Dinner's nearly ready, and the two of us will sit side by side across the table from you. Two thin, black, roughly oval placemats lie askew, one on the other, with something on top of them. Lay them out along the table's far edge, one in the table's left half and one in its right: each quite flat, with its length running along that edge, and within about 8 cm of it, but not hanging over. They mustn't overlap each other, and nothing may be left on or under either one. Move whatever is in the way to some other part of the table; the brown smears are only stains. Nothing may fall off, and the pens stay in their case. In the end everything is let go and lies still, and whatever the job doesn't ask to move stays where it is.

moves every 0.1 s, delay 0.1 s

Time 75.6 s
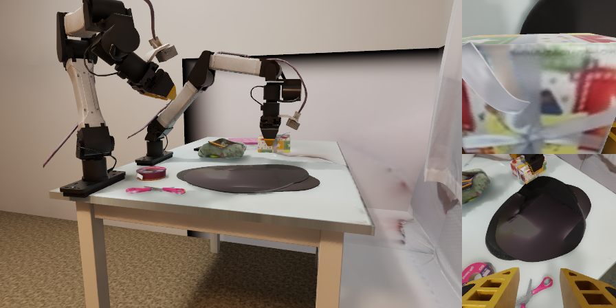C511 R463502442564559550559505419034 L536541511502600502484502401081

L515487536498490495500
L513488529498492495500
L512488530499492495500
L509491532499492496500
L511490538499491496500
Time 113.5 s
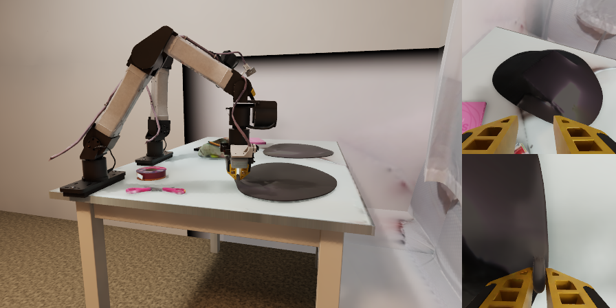C511 R506557457501600501400501492009 L530498603584553510513499401029

hold
hold
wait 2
R503503507500505500493
R506506516500510500493
R506506514500509500493
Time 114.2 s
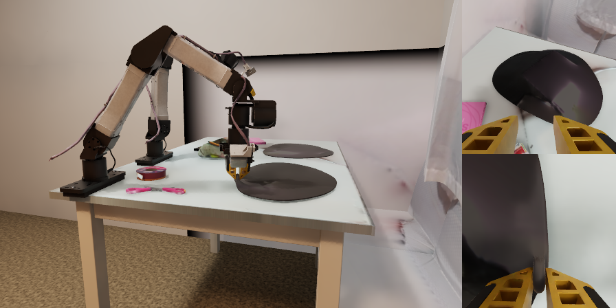C511 R506557458501600501400501494009 L530498603584553510513499401029

R505506508500507500493
R505506501500504501523
R504506498500503501523
R504506498500502501516
R504506499
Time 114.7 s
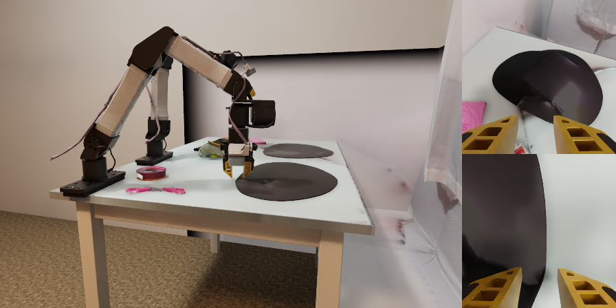C511 R506557461502600500400502500030 L530498603584553510513499401029

R504506499
R503505498
R501490498
R501475499
R500458499
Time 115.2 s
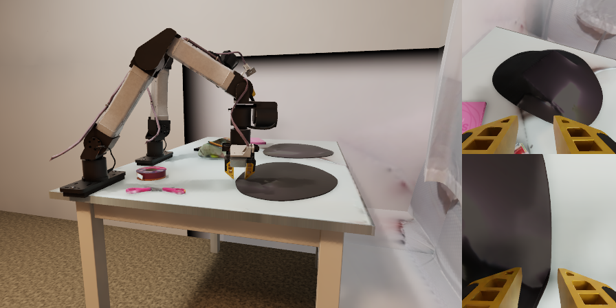C511 R507557461500600500400500501030 L530498603584553510513499401029

R500446499
R488441495500500496500
R478438492500500494500
R468446490500500494500
R462459488500500496500
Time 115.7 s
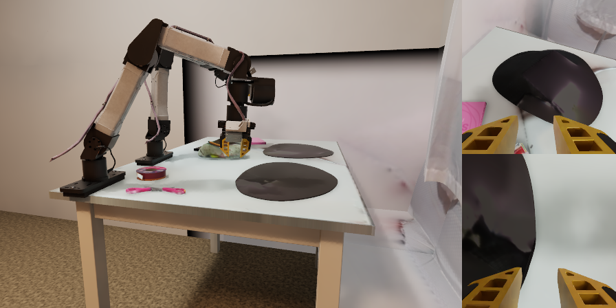C511 R503539461500600500400500501030 L530498603584553510513499401029

R458475487
R467486490
R472488492
R474488493
R473488493
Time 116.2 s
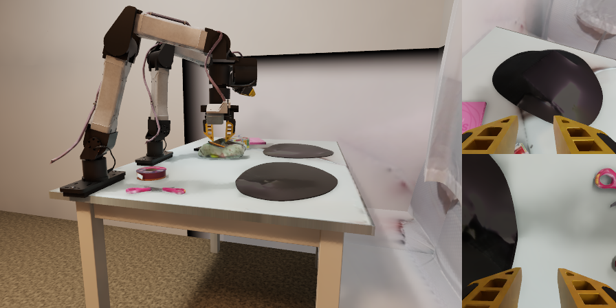C511 R493530458502600500400502503030 L530498603584553510513499401029

R476488493
R478490494
R480492495
R482494496
R482494496
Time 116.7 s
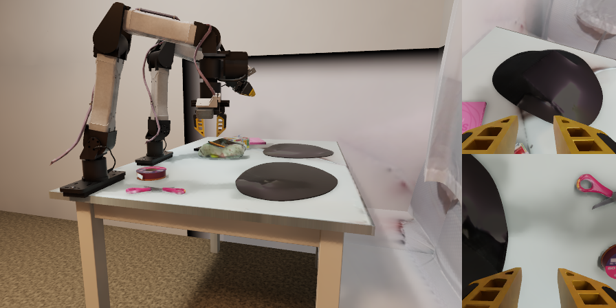C511 R487527456502600500400502502030 L530498603584553510513499401029

R482494495
R482493495
R485495496
R488496498
R489498498
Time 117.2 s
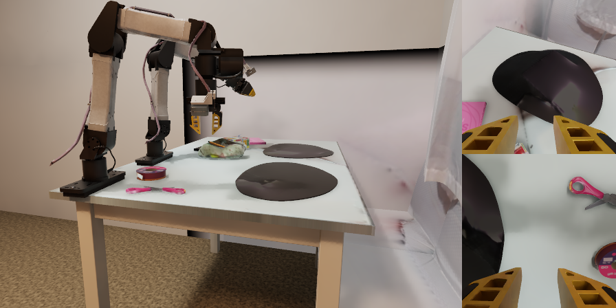C511 R485525455502600500400502502030 L530498603584553510513499401029

R489498498
R489498498
R489498498
R492498499
R496499499
R498500499
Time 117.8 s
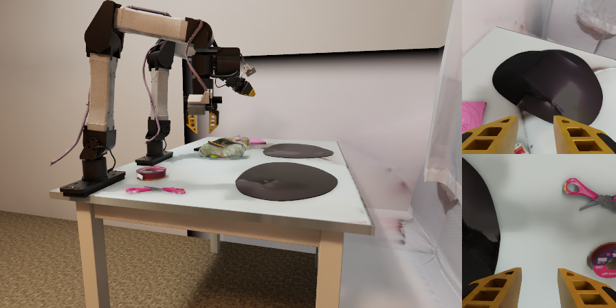C511 R482524455502600500400502501030 L530498603584553510513499401029

hold
hold
hold
hold
hold
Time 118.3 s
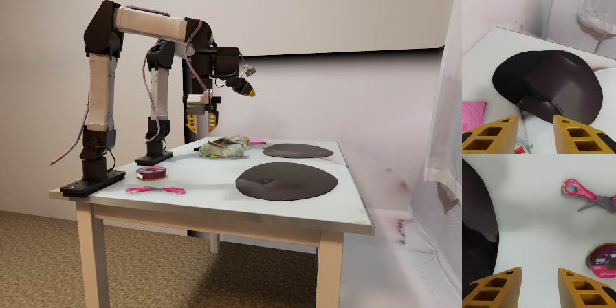C511 R482524455502600500400502501030 L530498603584553510513499401029

hold
hold
hold
hold
hold
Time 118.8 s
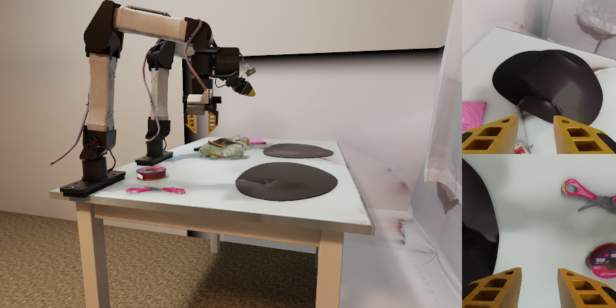C511 R482524455502600500400502501030 L530498603584553510513499401029

hold
hold
hold
hold
hold
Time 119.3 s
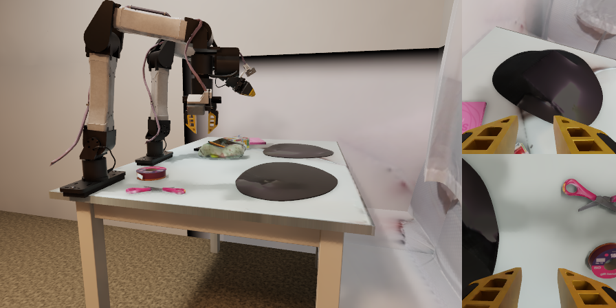C511 R482524455502600500400502501030 L530498603584553510513499401029

done
